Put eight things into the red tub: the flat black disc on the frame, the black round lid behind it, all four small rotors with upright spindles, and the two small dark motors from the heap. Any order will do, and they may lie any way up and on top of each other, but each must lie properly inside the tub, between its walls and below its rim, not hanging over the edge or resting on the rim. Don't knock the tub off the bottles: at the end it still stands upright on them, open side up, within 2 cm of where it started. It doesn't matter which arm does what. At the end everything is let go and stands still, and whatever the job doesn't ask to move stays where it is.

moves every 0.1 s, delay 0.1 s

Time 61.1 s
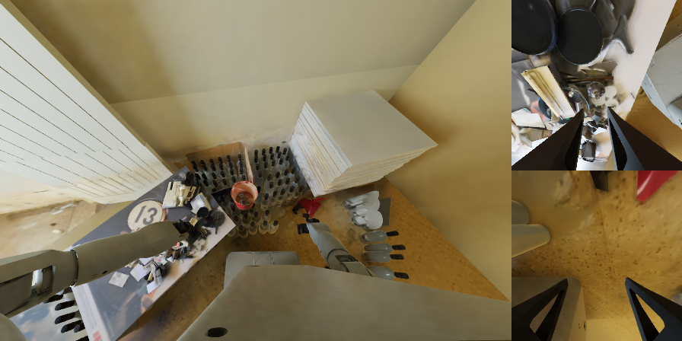C559 R590795290499600500600501501089e575652229 L410736274499600501577501436035e364595226 E500560

L500502498
L500502498
L501502498
L501501498
L500501498
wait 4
L500509500
L500515499499499499500
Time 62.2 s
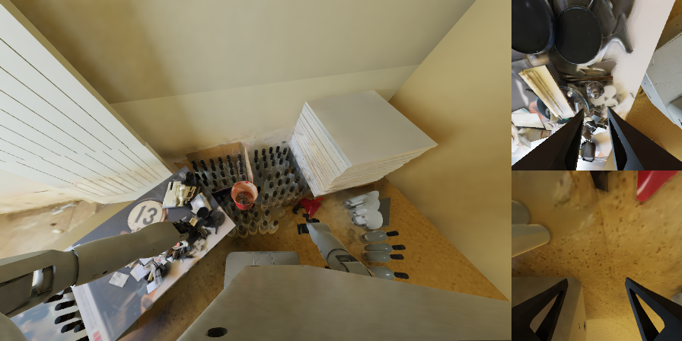C559 R590795290499600500600501501089e575652229 L410736274499600500577501436035e364596227 E500560

L500517498
L502514499
L501509500
L501507501
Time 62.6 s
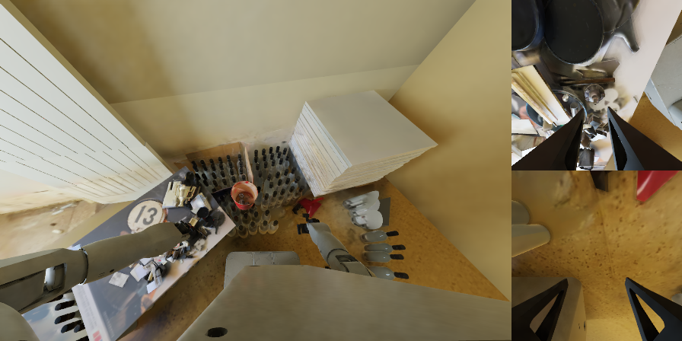C559 R590795290499600500600501501089e575652229 L410741273500600499578500437035e366599227 E500560

L501507501
L500509501
L502509500
L501508500e504508496
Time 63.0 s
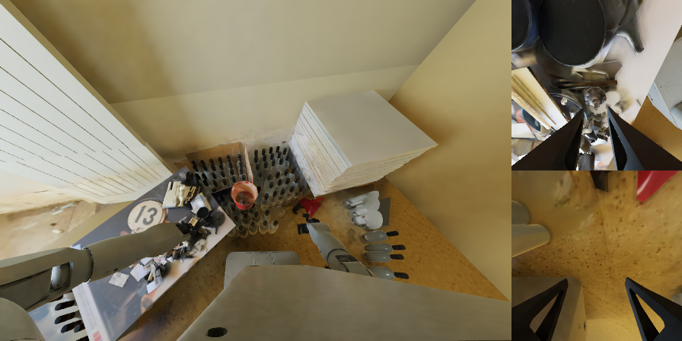C559 R590795290499600500600501501089e575652229 L410744273500600499578500437035e367601228 E500560

L501506500e503507496
L500505497
L500503498
hold
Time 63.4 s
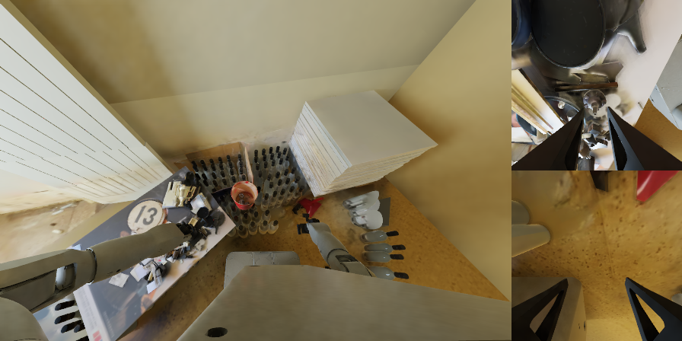C559 R590795290499600500600501501089e575652229 L410746273500600499577500437035e368603227 E500560

hold
L501501501500500500465
L501501501500500500465
L501501501500500500480
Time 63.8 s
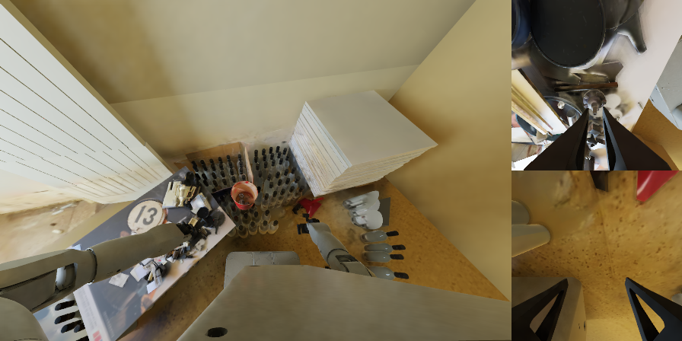C559 R590795290499600500600501501089e575652229 L410746273500600499577500437015e368603227 E500560

L500501501500500500492
L500501501500500500492
L500501500500500500492
L501479501
L502457502
L508456509501500500492
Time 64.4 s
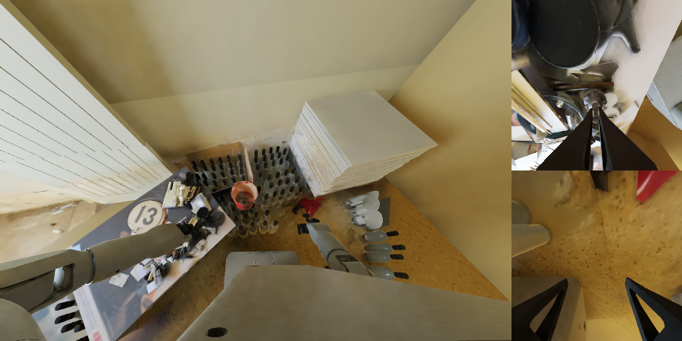C559 R590795290499600500600501501089e575652229 L412742272501600498577498436009e367601227 E500560

L508468522504500501492
L516480526504500500492
L529484522503500498492
L529486523503500498492
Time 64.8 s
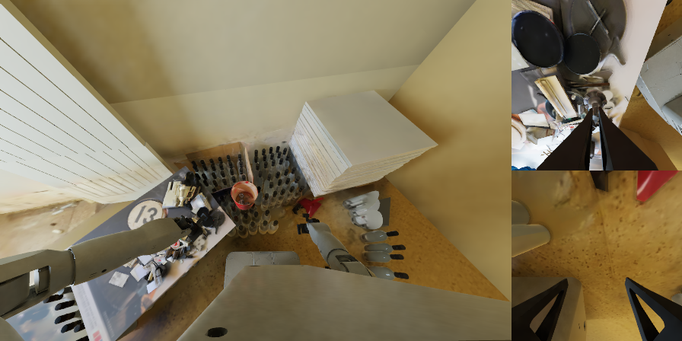C559 R590795290499600500600501501089e575652229 L416730279500600502578501437009e364595227 E500560

L528487525503501498492
L526486526503501499492
L526486527503500499492
L527486526503500498492
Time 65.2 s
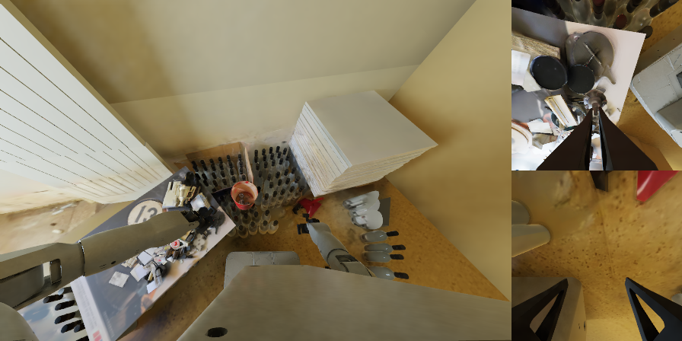C559 R590795290499600500600501501089e575652229 L426725288502600505577502437009e366598230 E500560

L527486524503501499492
L527486524503501499492e507503519
L528486525503500499492e507502522
L527483530504500499492
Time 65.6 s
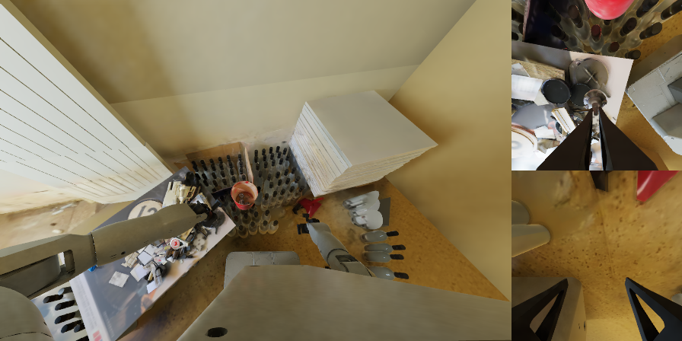C559 R590795290499600500600501501089e575652229 L436720296503600507577502436009e369601236 E500560

L528482532505501498492
L527484528504501498492
L526487524504501499492
L527488524504500499492e511502523
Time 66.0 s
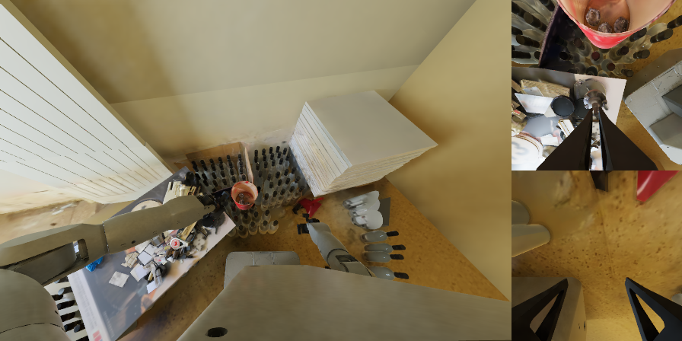C559 R590795290499600500600501501089e575652229 L446715307505599512577504436009e373602242 E500560

L528489526504500498492e512500527
L528487532504501499492
L527487536504501499492
L527491534504500499492
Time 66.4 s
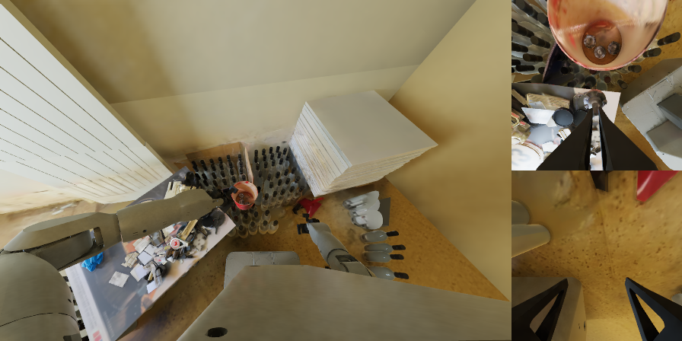C559 R590795290499600500600501501089e575652229 L456711316507599516577505436009e378604251 E500560

L526496528e518503527
L526499526502500499492e519501529
L527496532503501499492
L527493538505501499492
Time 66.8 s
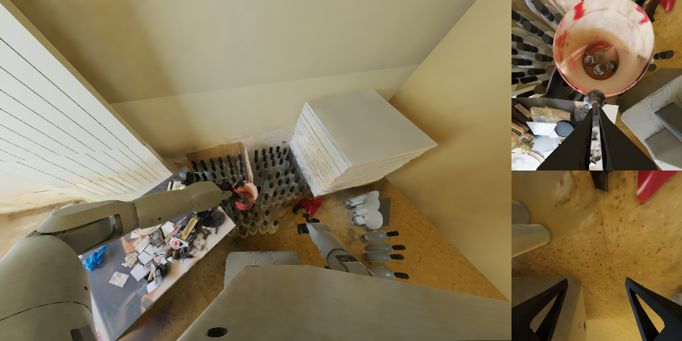C559 R590795290499600500600501501089e575652229 L466711325507598517577505436009e385606260 E500560

L527495534504500499492
L526501529504500498492
L526505527504501498492e524504521
L522514523e525506520
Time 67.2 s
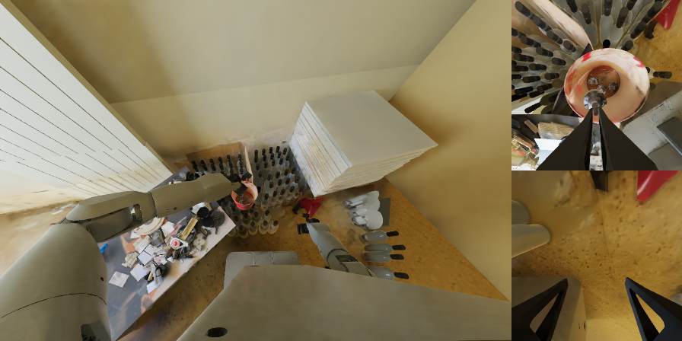C559 R590795290499600500600501501089e575652229 L475710338509597523577508436009e394609268 E500560

L519520522
L512528514
L507534505
L502538498
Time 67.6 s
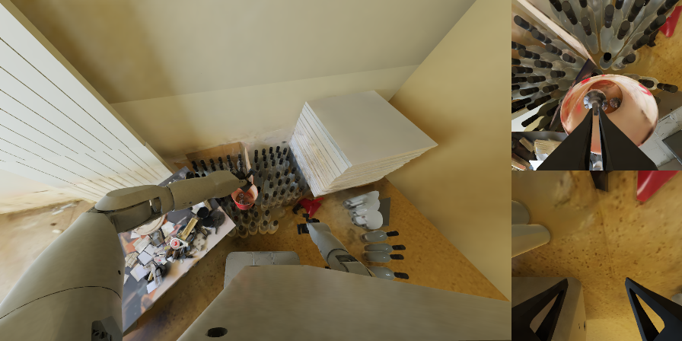C559 R590795290499600500600501501089e575652229 L482718346510596525576509436009e403612273 E500560

L500540496
L500534500e518521492
L500528500e516520491
L503524498
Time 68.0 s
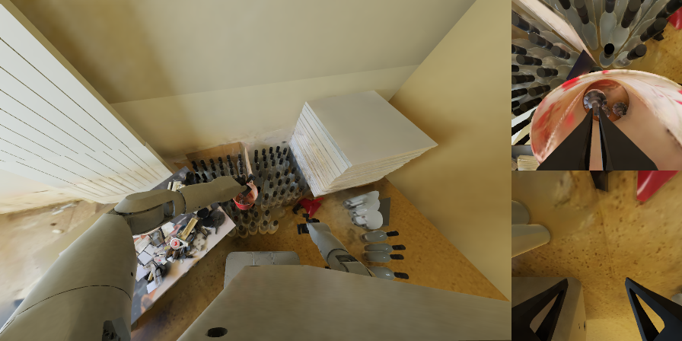C559 R590795290499600500600501501089e575652229 L480733346509596525576509436009e410618272 E500560

L504515496
L503510500
L501510501
L498510503e507509495
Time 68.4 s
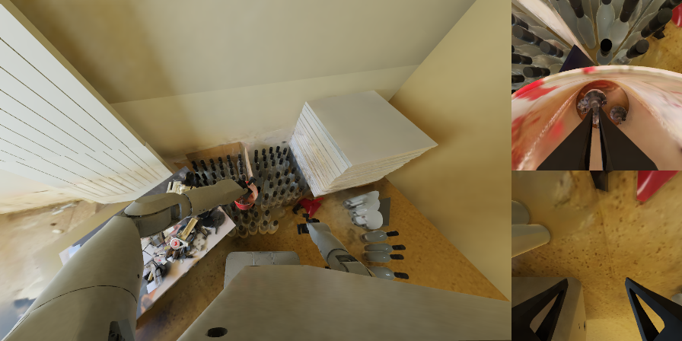C559 R590795290499600500600501501089e575652229 L481739344510597524576508436009e414622271 E500560

L500510501e506510493
L501511496
L502510496
L501509499
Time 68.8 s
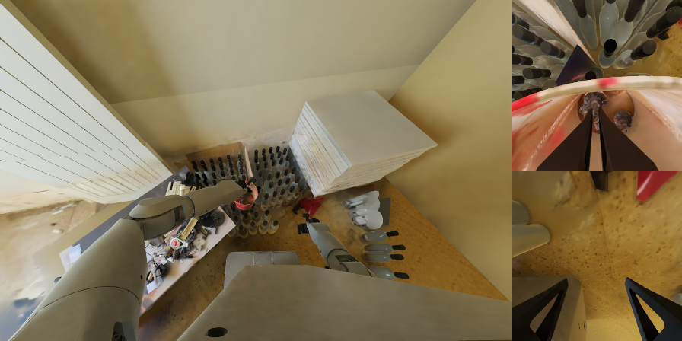C559 R590795290499600500600501501089e575652229 L481742345510596524576509436009e416624270 E500560

L501508501
L500504501501500500514
L501501501501500500514
L500501501501500500512
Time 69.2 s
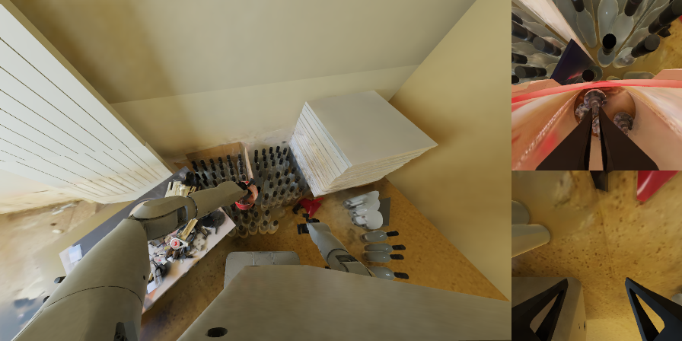C559 R590795290499600500600501501089e575652229 L481745344509597524576509436015e418625269 E500560

hold
hold
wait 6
L500478500
L500455500
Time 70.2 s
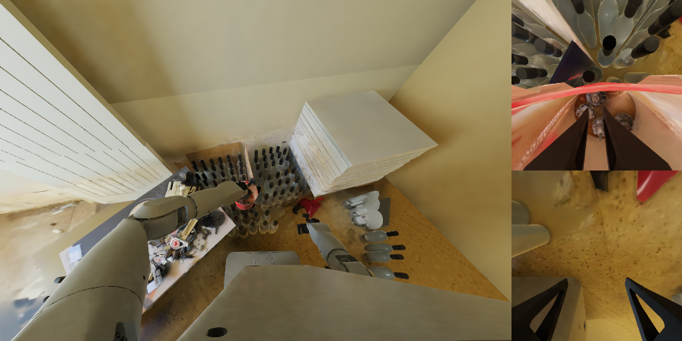C559 R590795290499600500600501501089e575652229 L482744345510596525576509436021e416624269 E500560

L498442500
L490441505
L484457495499499500500
L482471485
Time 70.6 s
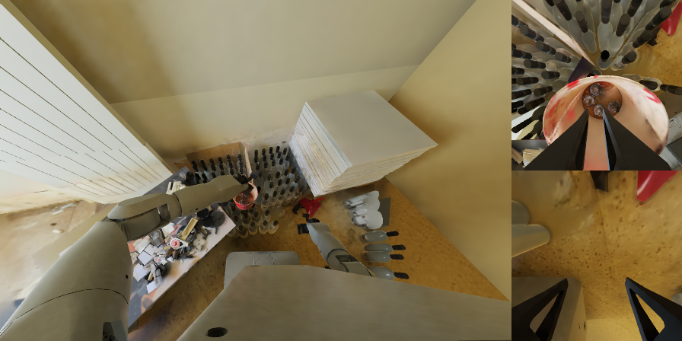C559 R590795290499600500600501501089e575652229 L483722345511596526576508436021e405618268 E500560

L477486476497498500500
L474495471496497500500e472484490
L472501470496496499500e473483490
L471500475497497499500
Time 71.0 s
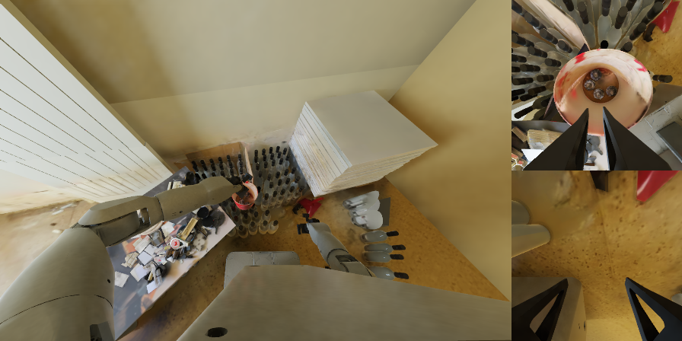C559 R590795290499600500600501501089e575652229 L475717335511597521578505438021e394613264 E500560

L471497481499497500500
L472500477498497500500
L473503472497498499500
L472504471497498499500
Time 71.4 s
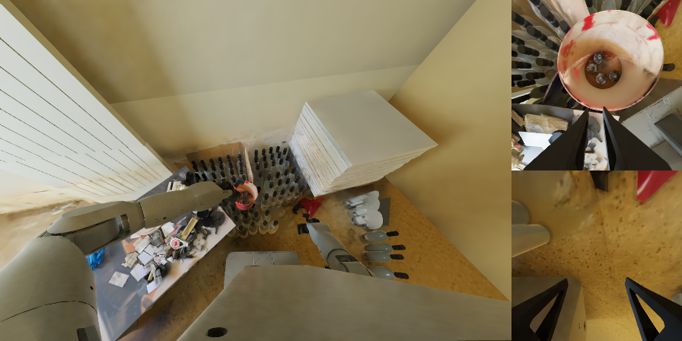C559 R590795290499600500600501501089e575652229 L465715327511597520581503441021e385608258 E500560

L471505472497498500500
L472505473497498500500
L473506473496497499500
L472506473496496498500
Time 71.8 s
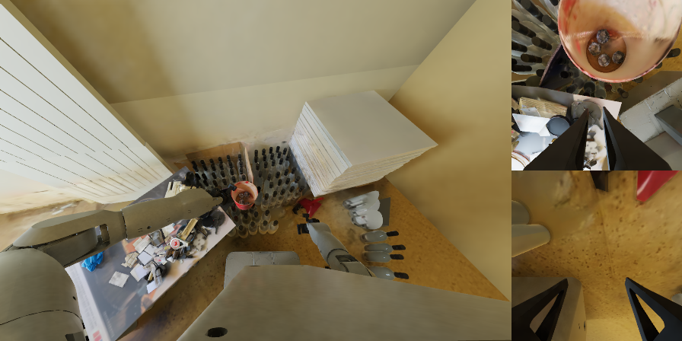C559 R590795290499600500600501501089e575652229 L454716317511598517582501443021e377604251 E500560

L471507473495496498500
L470507473495496499500
L471507474496496499500
L472507474496497498500
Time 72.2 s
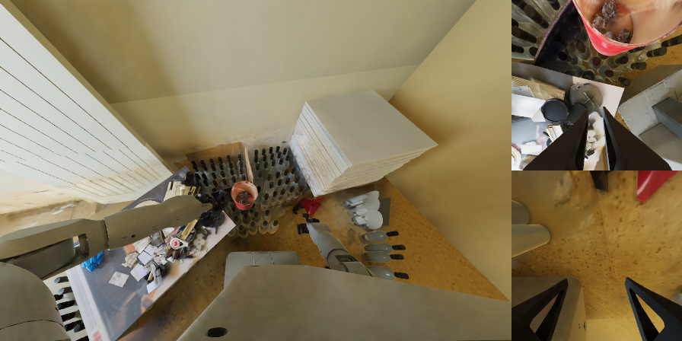C559 R590795290499600500600501501089e575652229 L444718307513598513585496447021e371599244 E500560

L471508473496497499517
L470507475497497500517
L472507475497497499509
L472507474496497499500
